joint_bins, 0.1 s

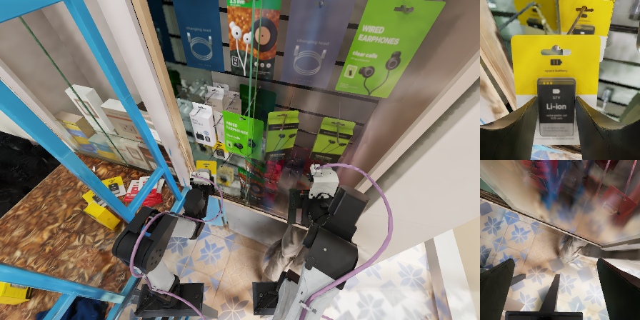R joints -34 46 74 -67 -28 -20, 190 -242 303, 83 2 -56, 1 -100 -1, 87. L joints -21 99 28 71 -19 4, 422 100 129, 100 -4 -1, -4 -100 -7, 38. Camera -82 -61 866, 62 1 -78, -1 -100 -3

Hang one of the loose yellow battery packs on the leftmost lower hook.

128 128 128 128 128 128 255 128 130 129 129 128 128 0
